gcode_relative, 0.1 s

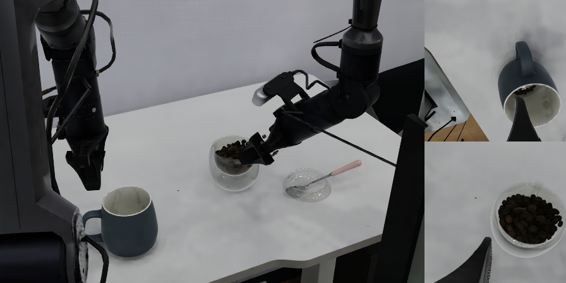R 333 -141 107, 65 35 -68, 48 -88 1, 100. L 311 169 148, -2 -4 -100, 93 -36 0, 41. Camera -435 326 669, 76 -37 -53, -43 -90 0

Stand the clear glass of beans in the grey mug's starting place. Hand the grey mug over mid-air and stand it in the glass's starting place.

T1 G91 G1 X0.3 Y0.2 Z-0.5 A0.1 B-0.1 C0.0 S99.8
T2 G91 G1 X0.5 Y-0.4 Z-2.0 A0.0 B0.1 C1.2 S39.8
